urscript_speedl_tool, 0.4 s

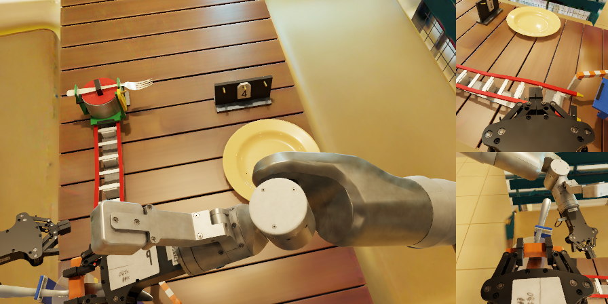R -174 477 92, -93 31 -22, -23 1 97, 28. L -277 642 220, 81 35 47, 53 -8 -84, 0. Camera 809, 0 87 50, 100 0 0

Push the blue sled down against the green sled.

speedl(in_tool([-0.033, -0.003, 0.032, 0.04, 0.00, -0.03]), a=5) # right
rq_move(255) # right
speedl(in_tool([0.000, 0.000, 0.000, 0.00, 0.00, 0.00]), a=5) # left
rq_move(255) # left
